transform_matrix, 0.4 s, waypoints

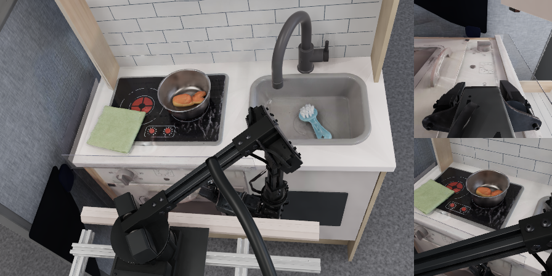R 168 -44 -1, 29 96 1, -1 -1 100, 48. Camera -190 -255 764, 52 24 -82, 15 -97 -18
matrix: -0.957 -0.010 0.288 0.168 0.288 -0.008 0.957 -0.044 -0.007 1.000 0.011 -0.001; gripper: 0.048

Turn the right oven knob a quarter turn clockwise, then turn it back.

matrix: -0.954 -0.007 0.300 0.168 0.300 -0.007 0.954 -0.047 -0.005 1.000 0.009 -0.002
